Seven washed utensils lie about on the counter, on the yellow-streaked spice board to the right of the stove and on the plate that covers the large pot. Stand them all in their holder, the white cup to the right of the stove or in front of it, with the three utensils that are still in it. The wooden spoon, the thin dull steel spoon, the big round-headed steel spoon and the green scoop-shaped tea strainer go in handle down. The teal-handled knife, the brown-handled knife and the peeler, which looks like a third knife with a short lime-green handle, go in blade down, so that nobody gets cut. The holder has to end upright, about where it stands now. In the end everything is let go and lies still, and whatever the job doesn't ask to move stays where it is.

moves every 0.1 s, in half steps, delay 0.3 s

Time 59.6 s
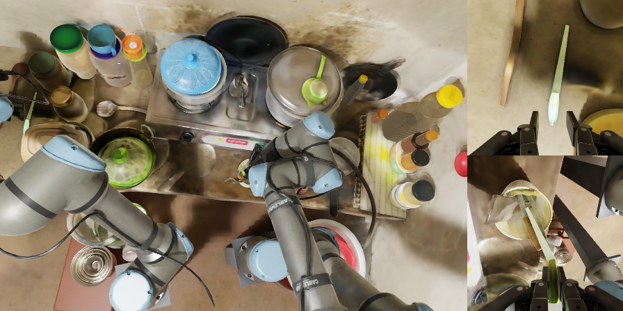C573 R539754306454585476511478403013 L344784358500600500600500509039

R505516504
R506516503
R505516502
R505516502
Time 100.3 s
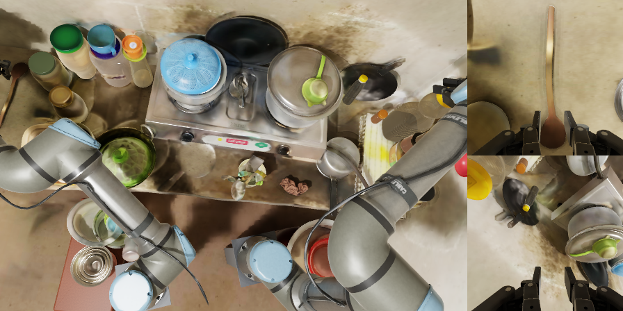C573 R656678353465575557418505443033 L327782396500600496401500513033

hold
hold
hold
hold
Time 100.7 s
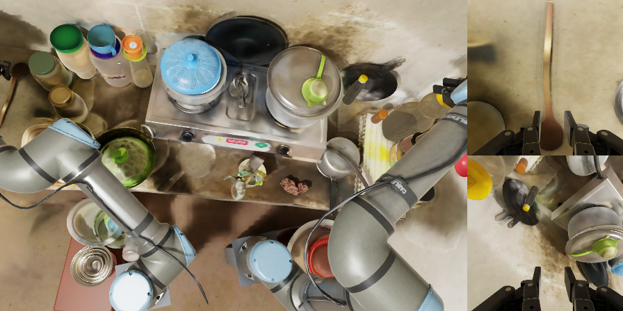C573 R656678353465575557418505443033 L327784396500600496401500513033

hold
L499504498
L499508498
L503522498500498500500
L503528498503496501500
L505536497502494499500
L506534499502494499500
L503530498
L505534497
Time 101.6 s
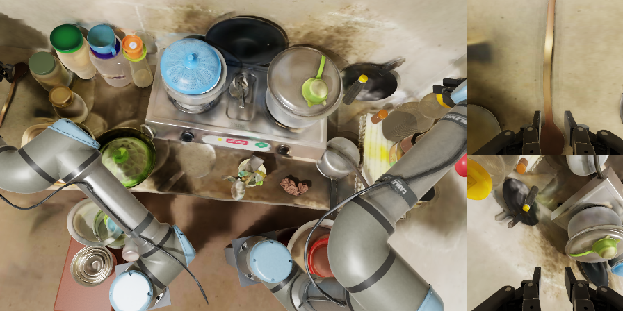C573 R656678353465575557418505443033 L327789395500600497401500511033

L502524499
L502524499
L502520499
L502520499
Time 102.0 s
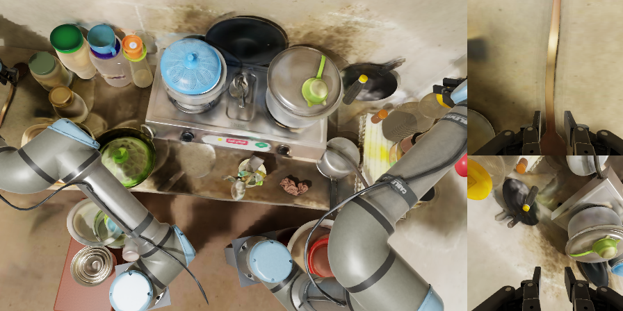C573 R656678353465575557418505443033 L328795395500600497400501509033

L502514499
L502510499
L502506499500500500468
L500502500500500500468
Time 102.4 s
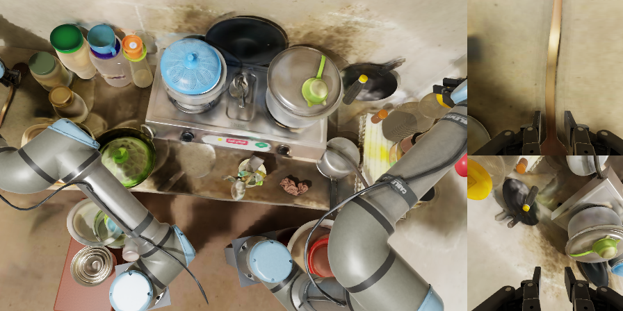C573 R656678353465575557418505443033 L328798395500600497400500509033

L500500500500500500469
L502500499500500500486
L502500499500500500488
L500500500500500500488
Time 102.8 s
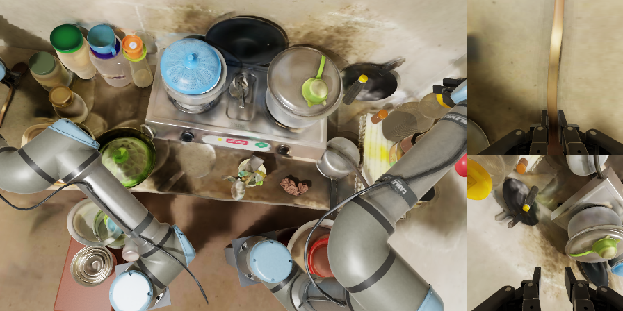C573 R656678353465575557418505443033 L328799395500600497400500509013

L500498500500500500488
L500500500
hold
hold
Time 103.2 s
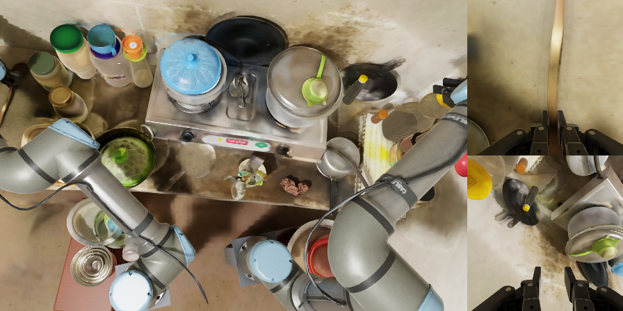C573 R656678353465575557418505443033 L328799395500600497400500509013

hold
L500496500
L500492500
L500482500
L501472502
L499454498
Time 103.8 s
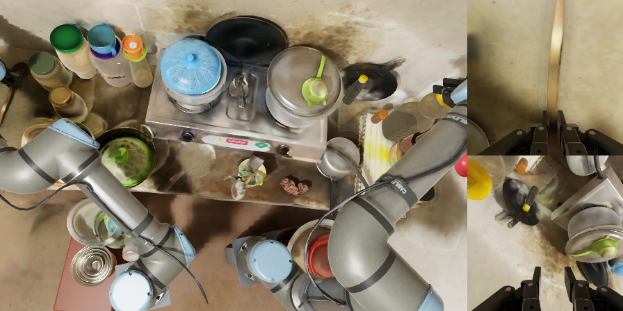C573 R656678353465575557418505443033 L328799395500600497400501509013

L498444497500502500490
L500426479497510502490
L500414463493516504490
L509396433484528504490
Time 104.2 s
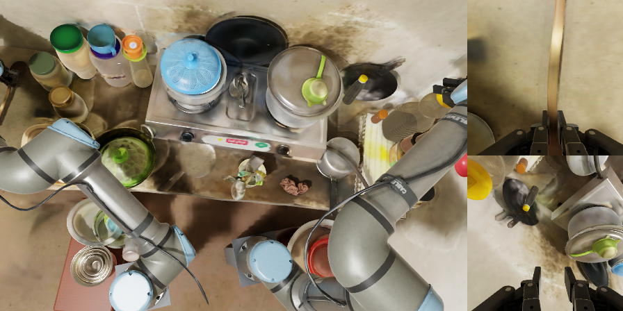C573 R656678353465575557418505443033 L328793395500600496400501509013

L517390415481536503490
L534392401478546501490
L547400399477548499490
L565408402475552496490
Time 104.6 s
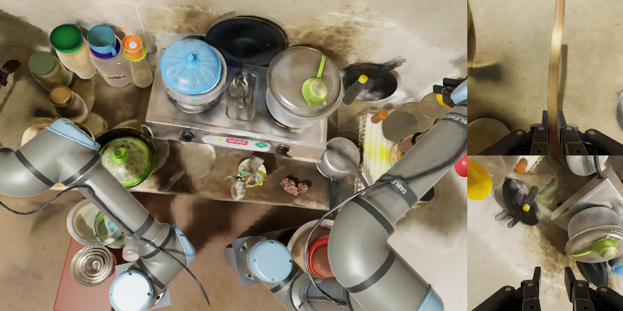C573 R656678353465575557418505443033 L330774382497599487404501528013

L579412408476554495490
L598422421479556491490
L609428428482556487490
L624440443482556485490
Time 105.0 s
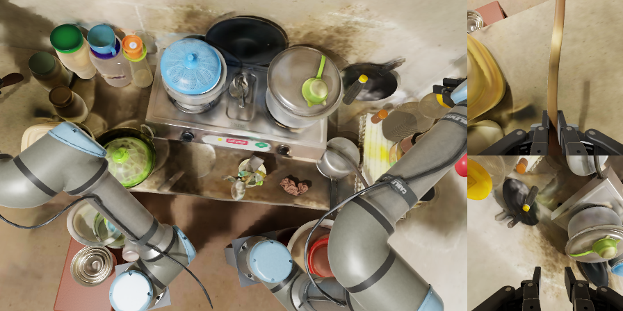C573 R656678353465575557418505443033 L340760366494597475416508553013

L629446449483556482490
L635458459483554482490
L637462463483554482490
L643470469486554483490
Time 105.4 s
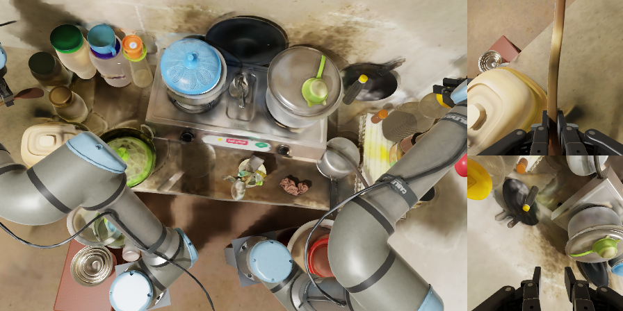C573 R656678353465575557418505443033 L361748355492594466440522577013

L643474469485554481490
L645480468487554480490
L645484468485554481490
L644486466485554481490
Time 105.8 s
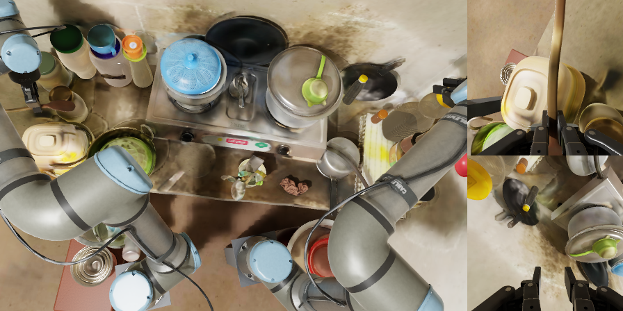C573 R656678353465575557418505443033 L387743349490591460472536589013

L643490464483554482490
L641492458482554480490
L641494454482556480490
L638494451482558480490
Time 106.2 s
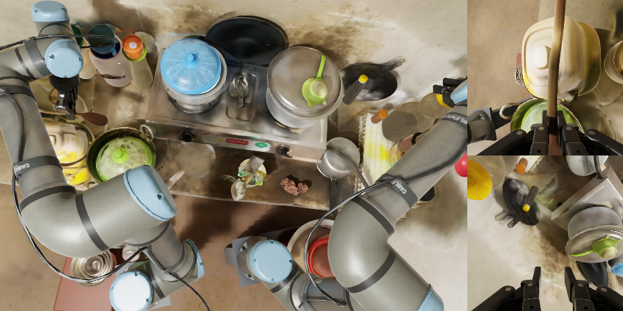C573 R656678353465575557418505443033 L416740341486588454513548587013

L638496448482560480490
L636494448479564479490
L636494445478566480490
L635492446478572480490
